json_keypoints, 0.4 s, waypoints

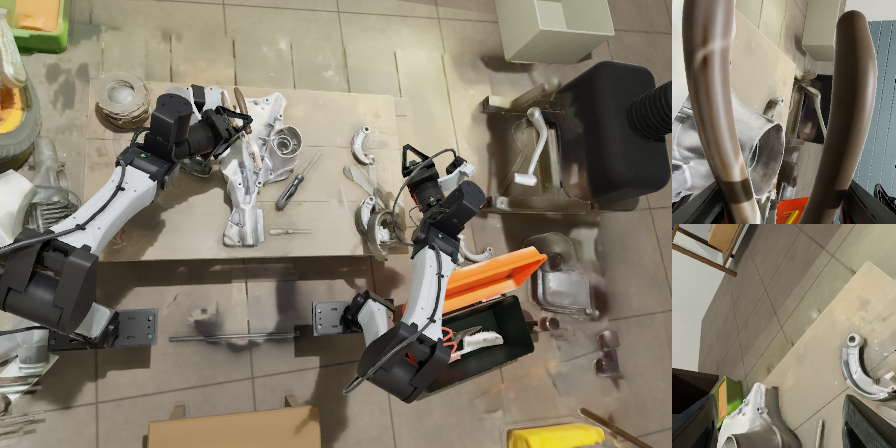R 343 -368 465, 92 16 -35, -22 -54 -81, 64. L 403 2 436, 48 -77 -43, 19 -39 90, 55. Camera 28 21 1278, 19 -25 -95, -4 -97 24
{"right": {"points": [231.9, -387.0, 507.4, 351.8, -345.4, 499.4, 333.5, -390.6, 431.1]}, "left": {"points": [346.3, 93.7, 487.0, 410.4, -13.1, 469.7, 396.4, 16.2, 401.6]}}

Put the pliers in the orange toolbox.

{"right": {"points": [215.8, -300.3, 512.6, 308.7, -216.8, 535.6, 308.9, -236.0, 454.9]}, "left": {"points": [323.6, 59.7, 500.3, 352.0, -58.1, 502.6, 349.7, -54.3, 468.7]}}
